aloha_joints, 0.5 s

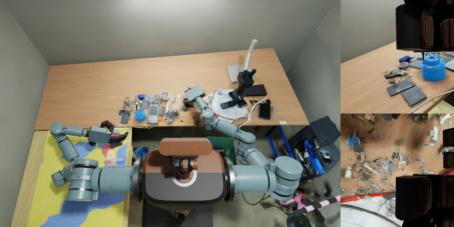R joints 149 -101 2 35 -19 -31 -105, 591 -95 57, -18 -27 -95, -98 10 16, 60, tips -74 -68 112, -87 -138 119, -64 -151 116, -14 -82 62, 5 -92 53. L joints -93 -52 -126 80 -103 -130 -16, 366 424 128, 94 4 -35, 3 -100 -1, 147, tips -81 47 121, -118 210 87, -92 222 82, -12 82 61, 8 92 53. Camera -181 35 1255, 50 1 -87, 0 -100 -2
[-1.622, -0.900, -2.203, 1.397, -1.803, -2.268, -0.276, 1.00, -0.081, 0.047, 0.121, -0.118, 0.210, 0.087, -0.092, 0.222, 0.082, -0.012, 0.082, 0.061, 0.008, 0.092, 0.053, 2.598, -1.770, 0.041, 0.612, -0.340, -0.548, -1.832, 0.41, -0.074, -0.068, 0.112, -0.087, -0.138, 0.119, -0.064, -0.151, 0.116, -0.014, -0.082, 0.062, 0.005, -0.092, 0.053]

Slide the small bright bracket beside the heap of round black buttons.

[-1.622, -0.900, -2.203, 1.397, -1.803, -2.268, -0.276, 1.00, -0.081, 0.047, 0.121, -0.118, 0.210, 0.087, -0.092, 0.222, 0.082, -0.012, 0.082, 0.061, 0.008, 0.092, 0.053, 2.568, -1.742, 0.043, 0.668, -0.359, -0.578, -1.835, 0.67, -0.075, -0.059, 0.118, -0.101, -0.165, 0.116, -0.077, -0.177, 0.113, -0.014, -0.082, 0.062, 0.005, -0.092, 0.053]
